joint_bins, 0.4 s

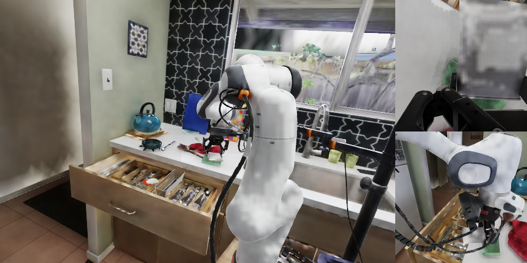R joints -13 8 -32 -116 7 122 -5, 418 -386 64, -1 2 -100, 69 72 1, 72. Camera -108 482 490, 58 -77 -28, -77 -62 11

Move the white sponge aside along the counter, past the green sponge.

123 109 118 106 115 133 161 97
